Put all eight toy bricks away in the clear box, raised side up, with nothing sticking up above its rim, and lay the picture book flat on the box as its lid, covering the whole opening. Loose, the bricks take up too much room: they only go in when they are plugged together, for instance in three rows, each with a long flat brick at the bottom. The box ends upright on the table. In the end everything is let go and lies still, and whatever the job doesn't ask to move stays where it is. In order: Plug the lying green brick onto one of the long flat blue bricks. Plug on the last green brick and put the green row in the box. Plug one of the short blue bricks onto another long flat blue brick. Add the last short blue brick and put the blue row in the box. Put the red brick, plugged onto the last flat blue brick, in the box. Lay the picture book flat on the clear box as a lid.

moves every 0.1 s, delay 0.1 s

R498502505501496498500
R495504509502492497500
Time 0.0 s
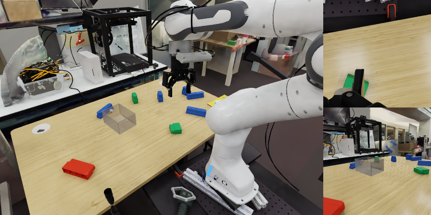C533 R520600420502598478413491451088e596526345

R489516521504480492500
R483527533505471488500
R479543542504462483500
R475555547502457479500
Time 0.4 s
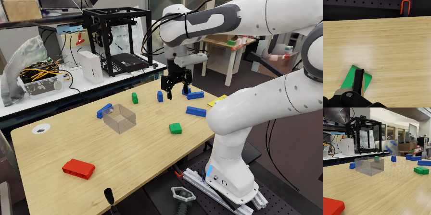C533 R519605424512598484423499437088e592522350

R476566547498455476500
R477572546495455475500
R480577543492456474500
R482580540490457473500
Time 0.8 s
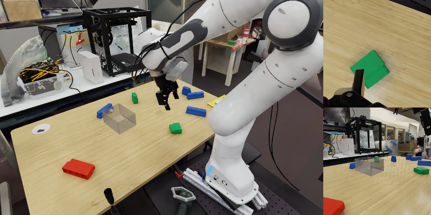C533 R515624436538593497458514410088e574512369

R486581536487460473500
R489582532486464473500
R492574527486471478500
R494566523488478482500
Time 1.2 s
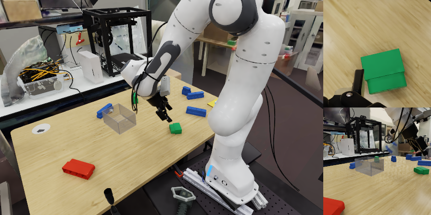C533 R515646445561579508500510401088e550512392

R494547518491485488500
R494530514495491493500
R493514511497494497500
R493504509499496499500
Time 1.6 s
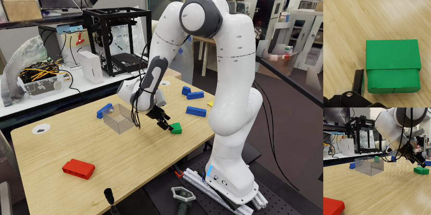C533 R516661448570571511515500401088e536519407

R494499508
R495497507
R495497506
R496498506
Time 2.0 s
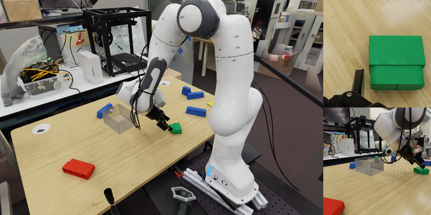C533 R515662449570571511516500401088e534520408

R497498505
R498499504
R500499502
hold
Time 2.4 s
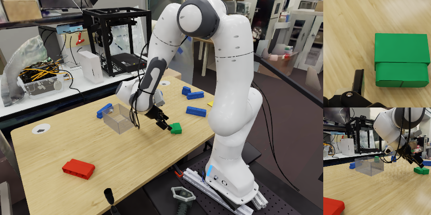C533 R514662450569571513518500402088e534520408

hold
hold
R503503501
R505507501
R511514503
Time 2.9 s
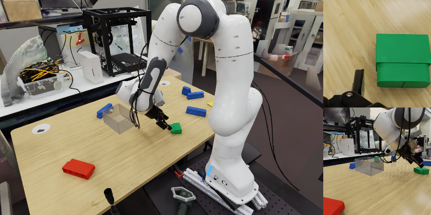C533 R514662451570571513518500402088e534520408

R516521504
R518525503
R519526502
R515521499
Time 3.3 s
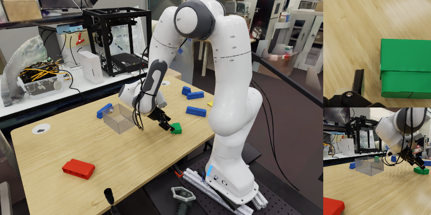C533 R518666452571569513519499402088e533522411

R511516498501502503500
R507510497502502503500
R504506497502502503500
R503505497502502503500
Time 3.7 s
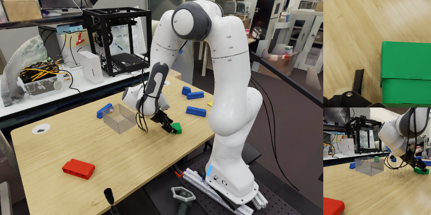C533 R521670453571569513520498402088e531523413

R502504497502503503500
R502504497502503503500
R502504497502503503500
R502503497502502503460
R502502498501501502460
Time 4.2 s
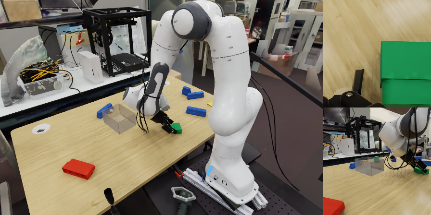C533 R521671453570570512518499402086e532523413

R501500498501500501460
R500498499500500500460
R499497499500499500460
R499497499500500500460
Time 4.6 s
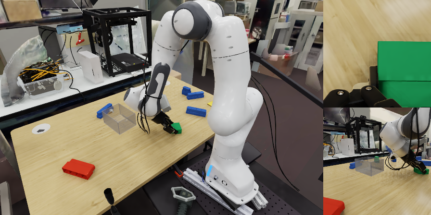C533 R522671452570571512517500401063e532523413

R499497500500500500460
R500497500500500500460
R501498500
R501498500
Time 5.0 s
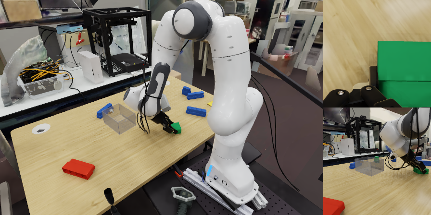C533 R521671452569571512517500402063e532523413

hold
hold
R500496500
R501492500
R497477501500500501490
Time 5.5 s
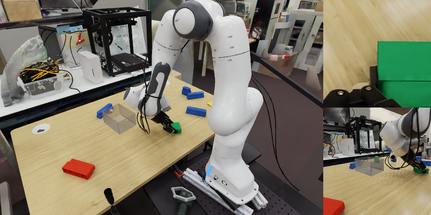C533 R521671452569571512517500402063e533522412

R493464503501500502490
R479448508502502508490
R466438513503502514490
R451439521505504521490
